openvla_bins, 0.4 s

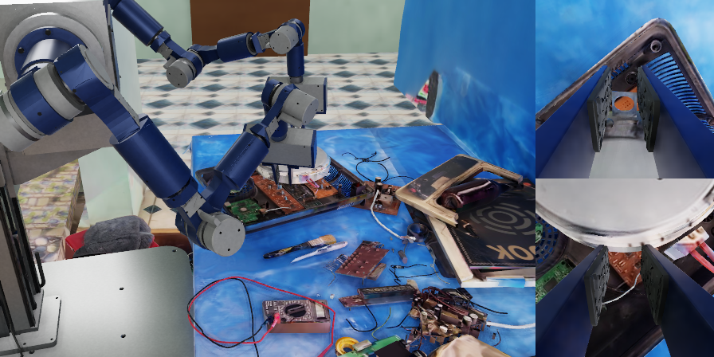R 38 -2 1270, 10 52 85, 98 10 -17, 24. L 84 -111 1475, 7 81 58, 98 5 -18, 18. Camera 704, 1 -88 -48

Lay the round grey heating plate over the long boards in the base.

134 157 133 128 128 128 71 134 156 133 128 128 127 0
